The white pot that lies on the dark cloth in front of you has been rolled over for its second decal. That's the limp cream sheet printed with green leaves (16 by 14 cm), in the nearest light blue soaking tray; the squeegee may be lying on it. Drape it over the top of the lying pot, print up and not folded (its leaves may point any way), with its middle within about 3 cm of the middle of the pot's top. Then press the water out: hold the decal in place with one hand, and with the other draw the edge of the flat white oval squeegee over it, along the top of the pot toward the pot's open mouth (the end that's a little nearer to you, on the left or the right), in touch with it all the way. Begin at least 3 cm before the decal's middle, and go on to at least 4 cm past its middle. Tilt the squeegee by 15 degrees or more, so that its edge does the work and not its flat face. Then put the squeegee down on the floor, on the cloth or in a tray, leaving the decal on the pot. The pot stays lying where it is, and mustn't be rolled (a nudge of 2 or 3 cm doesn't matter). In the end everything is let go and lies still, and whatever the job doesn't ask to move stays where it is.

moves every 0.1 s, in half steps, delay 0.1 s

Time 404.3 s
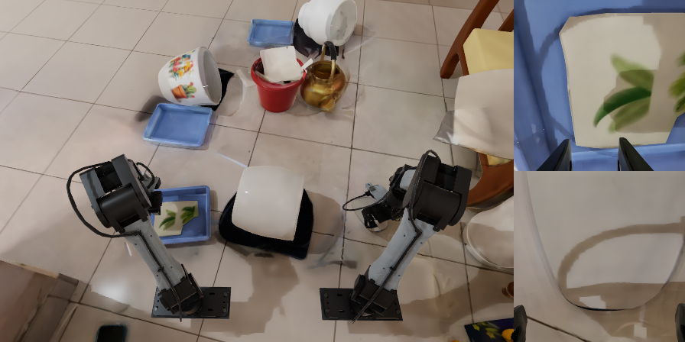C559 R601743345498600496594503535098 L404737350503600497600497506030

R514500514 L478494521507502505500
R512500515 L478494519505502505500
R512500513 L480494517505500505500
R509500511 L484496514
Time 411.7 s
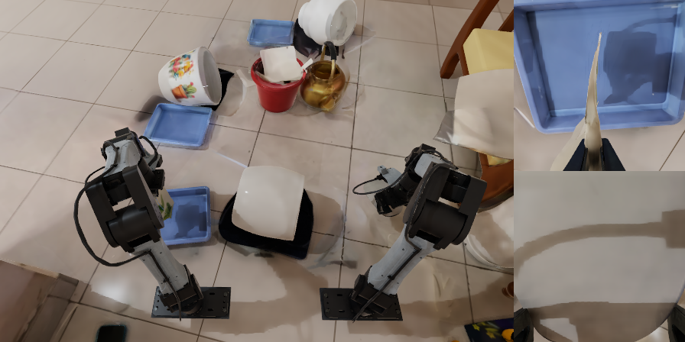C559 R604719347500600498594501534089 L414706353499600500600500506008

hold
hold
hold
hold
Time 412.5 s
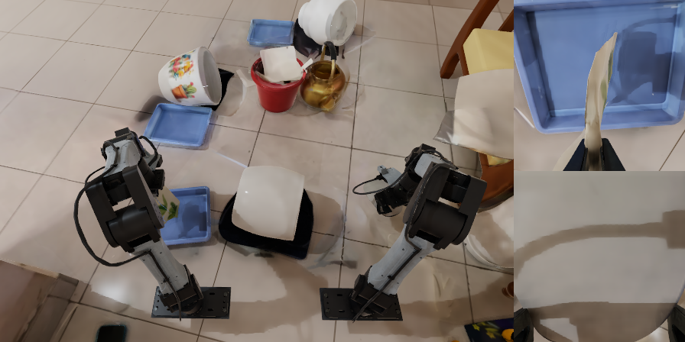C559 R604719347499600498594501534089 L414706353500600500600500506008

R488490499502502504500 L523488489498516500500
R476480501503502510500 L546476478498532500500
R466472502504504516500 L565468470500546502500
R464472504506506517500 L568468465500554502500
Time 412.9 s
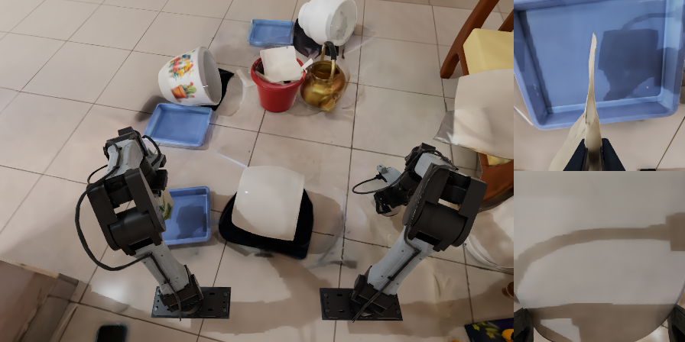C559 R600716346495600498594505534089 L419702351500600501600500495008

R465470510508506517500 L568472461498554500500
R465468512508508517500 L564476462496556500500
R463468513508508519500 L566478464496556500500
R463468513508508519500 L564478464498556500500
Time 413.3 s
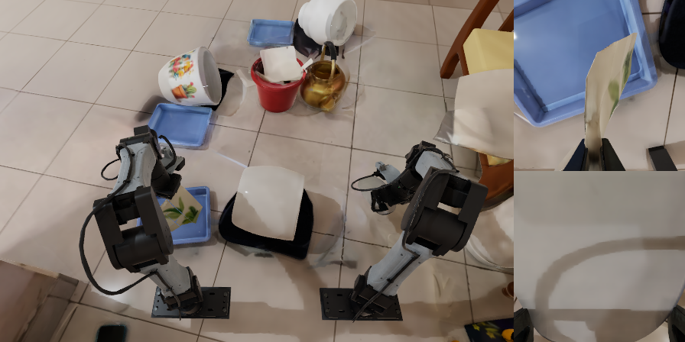C559 R596712346488599500594512533088 L429697346500600501596501471008

R463468511508508519500 L564478464498556500500
R463468513508508519500 L566478464496556500500
R463468513508508519500 L568482463496556500500
R463468513506508519500 L568486463496554500500
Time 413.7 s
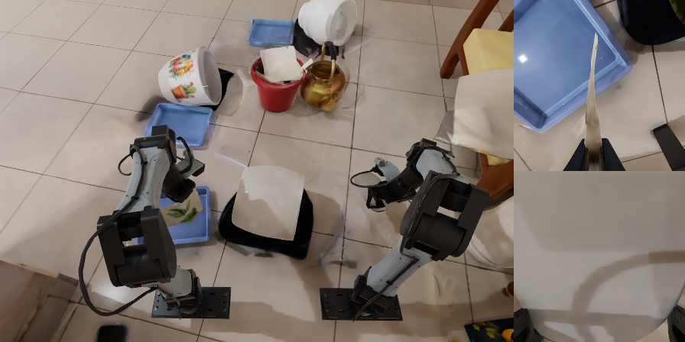C559 R589707346477597504593520531089 L442690340500600502582501442008

R463466513506508519500 L568488463496554500500
R463466513506508519500 L568490463496554500500
R463466513508508519500 L568494465496554502500
R463466513509506521500 L570496465496552502500
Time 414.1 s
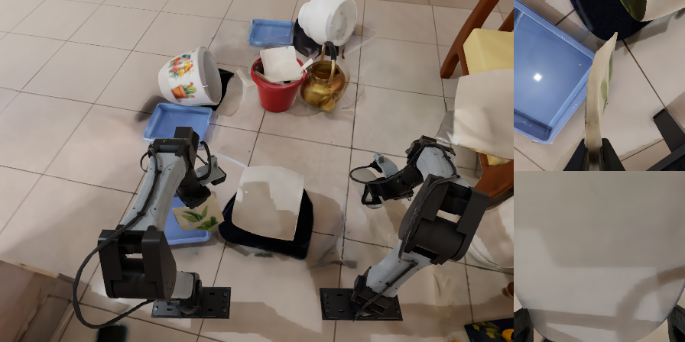C559 R583701347469595507591528530089 L455686335500600502562501421008

R463466511507506521500 L570500465496552502500
R463468511507508521500 L568502463496550502500
R461468513507508521500 L566504466496550502500
R461466511507508521500 L566504466496550502500
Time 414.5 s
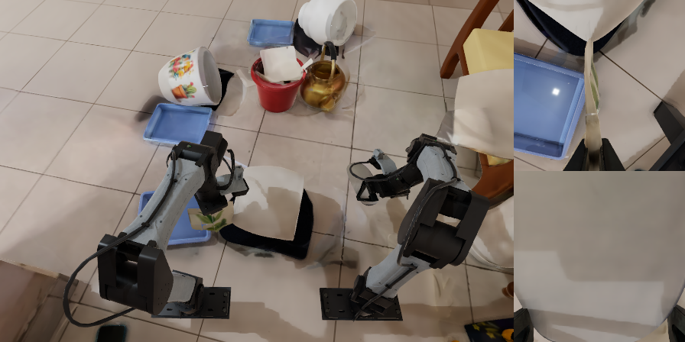C559 R579697347461592509589535529089 L466684331501600502540501409008

R461466511507508521500 L569504469496550502500
R463464511507508521500 L569502469496552502500
R463464511507508521500 L571500475498550502500
R461464511505506522500 L574498479498550502500
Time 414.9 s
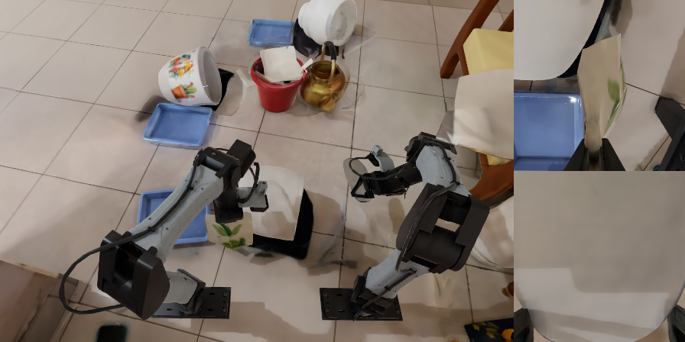C559 R572692347452587513586543528088 L479684324501600501510500400008

R461464511505506522500 L582496494500550502500
R461464511507506521500 L585494504500550500500
R465468512507508521500 L573494535502540500500
R469470510504508520500 L558496563504528500500
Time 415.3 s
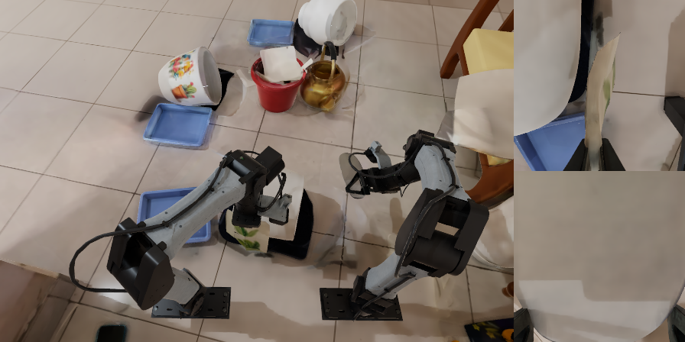C559 R567687348445582517582549529088 L492683323501600501485501401008

R471474508502506518500 L550498576504522500500
R472476505500506518500 L538500582504516500500
R472476505500506518500 L529500591504510500500
R472476505502506518500 L524502596504506500500
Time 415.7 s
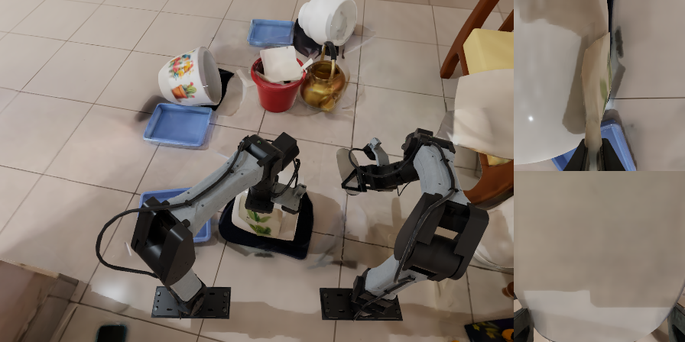C559 R563684348440578519579554528088 L499682333502600502478502403008

R479482507502504514500 L517504568502506500500
R478482505502504514500 L514512567
R476482505500506514500 L518514576502506500500
R474480503500506516500 L521518586
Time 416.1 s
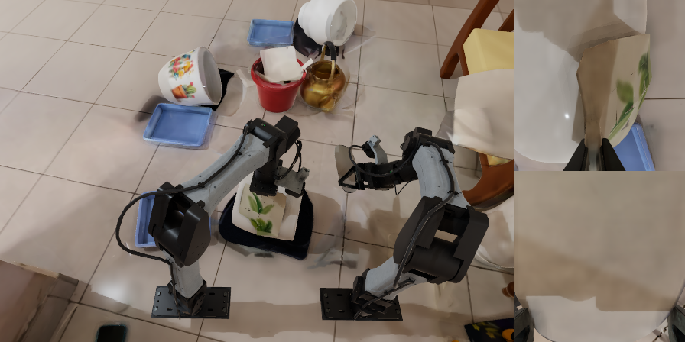C559 R560680349436574521577558529088 L502681346504600504477505403008

R468476504500506518500 L520528582502504502500
R464474504501506522500 L520534578
R462474503501506522500 L515538573
R466476502499506522500 L512540567
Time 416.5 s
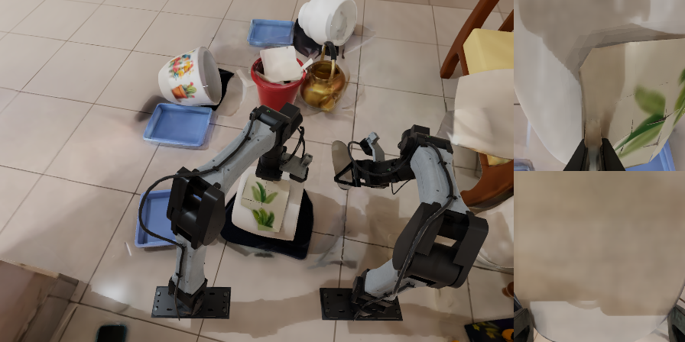C559 R556676349432570523573562529088 L505684357504600505476506403008

R470484502498506520500 L509538557
R480494500496504515500 L507528539
R482498500496504513500 L506526535
R484500500496504513500 L506524535
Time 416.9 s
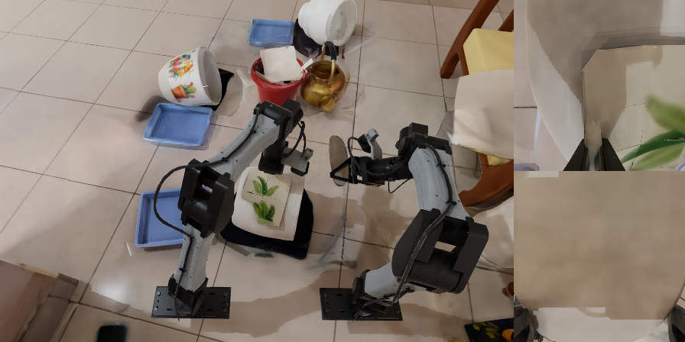C559 R552672349428565526570566529088 L507688363504600505476505403008

R484500500498504512500 L504528536
R486500500496504513500 L502530534
R488502499495502511500 L504528532
R488502499495502511500 L504526532
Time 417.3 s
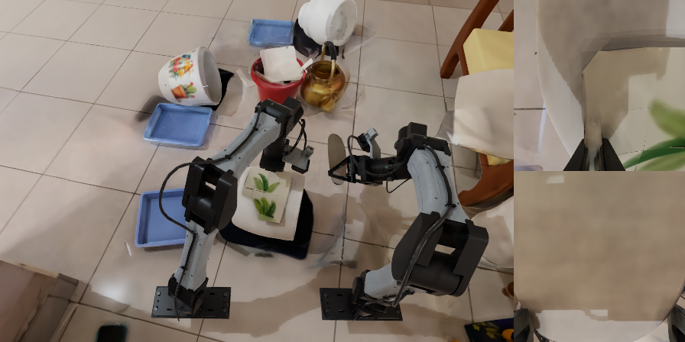C559 R550670350426562527568568528088 L507690366504600505476506403008

R488502499497502510500 L504526532
R488502499497502508500 L501524528
R490506499497502508500 L501522522
R494510499495502507500 L500520518
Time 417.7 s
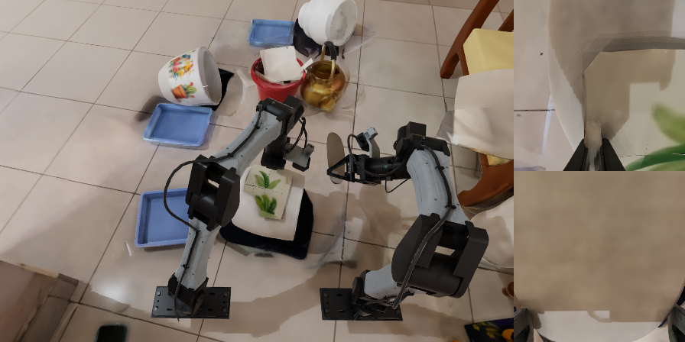C559 R549669350425561527567569529088 L508691368504600505476506403008

R496512499495502507500 L498520516
R496512500495502507500 L498520514
R496512500495502507500 L498520514
R498510500495502505500 L499516512
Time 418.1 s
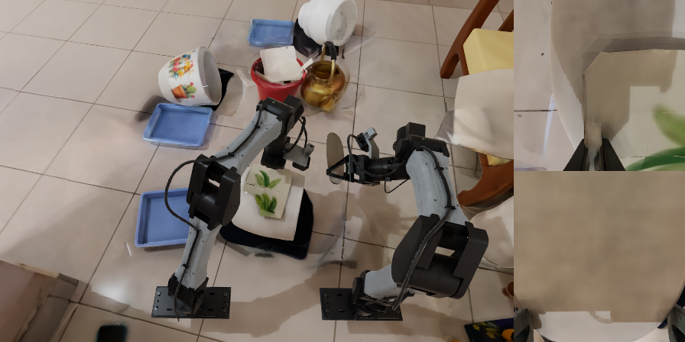C559 R549669349425560527566570528088 L508691369504600505475506403008

R498506500 L499508508
R500506502 L499502506
R500506502
R500506502
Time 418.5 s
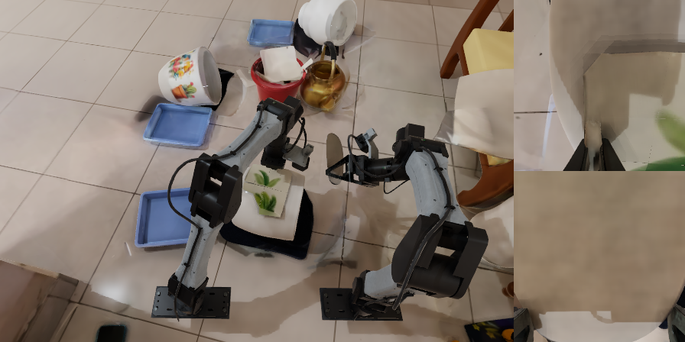C559 R548670349424559527565571527088 L508693370503600504475505403008

R500506500
R500504500
hold
hold
hold
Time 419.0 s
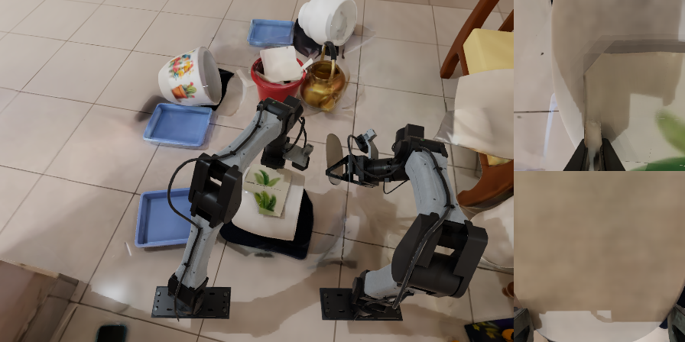C559 R548670349424559527565571526088 L508693371503600505475505403008

hold
hold
L500500500500500500515
L500500500500500500515
L500500498500500500509
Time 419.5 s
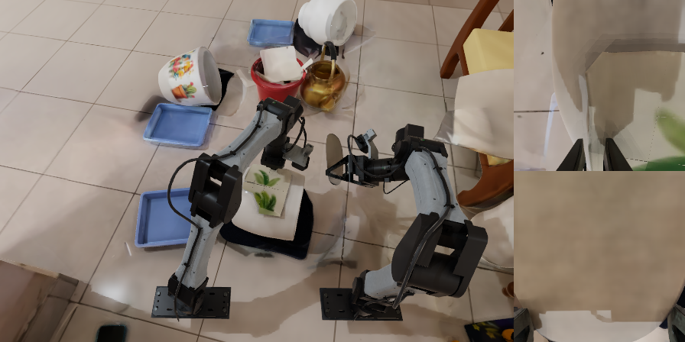C559 R548670349424559527565572526088 L508693371503600505475506403022

hold
hold
hold
L499474494498496498500
